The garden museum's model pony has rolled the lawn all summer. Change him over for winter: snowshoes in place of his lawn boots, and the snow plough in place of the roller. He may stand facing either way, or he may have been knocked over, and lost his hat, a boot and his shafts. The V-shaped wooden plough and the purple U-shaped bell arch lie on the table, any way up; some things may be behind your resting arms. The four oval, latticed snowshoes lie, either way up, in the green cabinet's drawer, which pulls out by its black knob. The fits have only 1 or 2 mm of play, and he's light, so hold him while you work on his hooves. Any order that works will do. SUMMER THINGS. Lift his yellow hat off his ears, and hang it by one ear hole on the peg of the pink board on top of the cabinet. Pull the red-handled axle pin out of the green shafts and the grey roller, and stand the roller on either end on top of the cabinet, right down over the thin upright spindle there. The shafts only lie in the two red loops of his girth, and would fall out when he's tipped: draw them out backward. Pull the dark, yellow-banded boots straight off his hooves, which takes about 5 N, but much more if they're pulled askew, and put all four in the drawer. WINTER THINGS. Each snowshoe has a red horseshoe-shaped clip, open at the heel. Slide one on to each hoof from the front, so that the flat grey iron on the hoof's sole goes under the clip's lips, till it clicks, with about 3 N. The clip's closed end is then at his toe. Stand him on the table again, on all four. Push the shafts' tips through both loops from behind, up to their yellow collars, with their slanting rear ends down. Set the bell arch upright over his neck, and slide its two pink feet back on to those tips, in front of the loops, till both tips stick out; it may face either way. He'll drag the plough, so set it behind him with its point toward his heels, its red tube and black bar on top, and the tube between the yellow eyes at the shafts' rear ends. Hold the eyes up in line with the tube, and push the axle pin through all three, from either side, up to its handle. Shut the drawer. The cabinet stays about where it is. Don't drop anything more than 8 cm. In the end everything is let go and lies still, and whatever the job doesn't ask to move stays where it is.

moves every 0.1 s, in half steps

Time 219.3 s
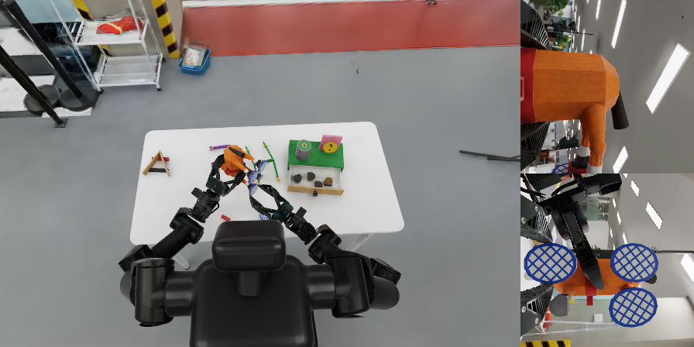C562 R493771379422481560561500579050e594751285 L481752408556460573579500439072e406754296

R502486500
R500492500
R500494500
R500494500
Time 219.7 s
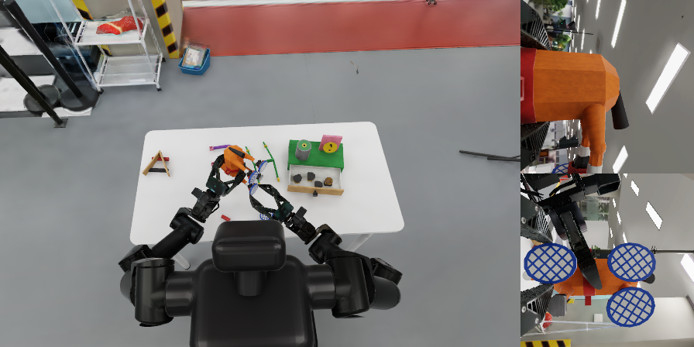C562 R493769379422481560561500579050e595751285 L481752407556459572579500439072e406754296

R500494500
R500494500
R500494500
R500494500
R500496500
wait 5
R500498502500500500526
R500498502500500500526
R500498500500500500524
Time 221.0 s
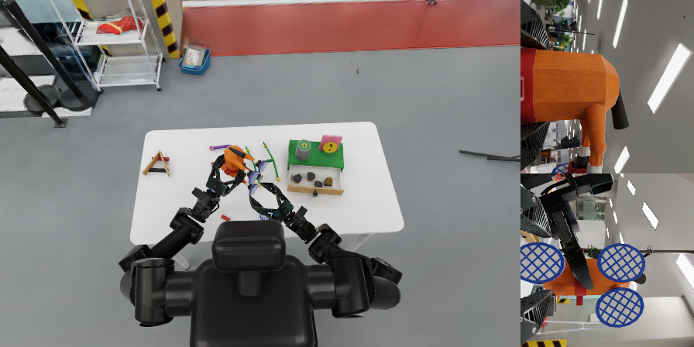C562 R493767380423479559561500579067e595751285 L481753408556460573579500439072e406754296

R500514500498500498512 L500494498
R500514500 L500494498
R500508498 L500494498
R498504498
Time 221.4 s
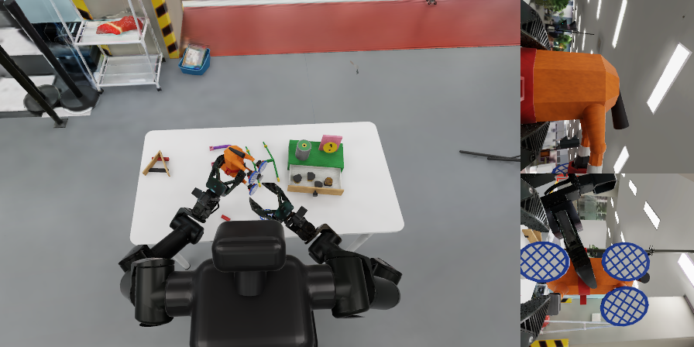C562 R493768380422479560561500579075e595751285 L481753408556460573579500439072e406754296

hold
R513506489
R527510480
R538522472492502494500
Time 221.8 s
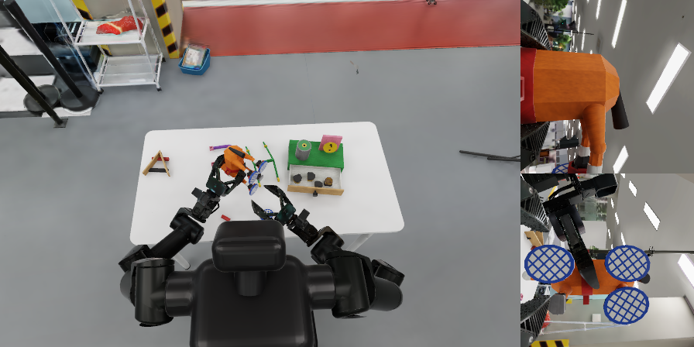C562 R496770377422481560561500579075e598749284 L481752407556460573579500439072e406754296

R540528472487504489500
R532528476481506483500
R523532481477506479500
R513528485473506476500
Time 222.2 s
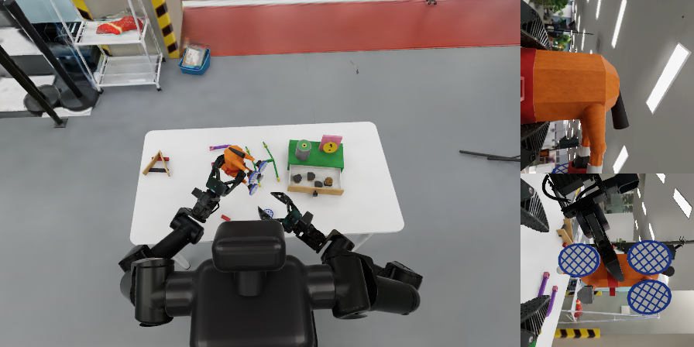C562 R502778373424501565565503576075e607740281 L481752407556460573579500439072e406754296

R509530489472508474500
R505524488474508474500
R507526490474506474500
R506524492473506476500
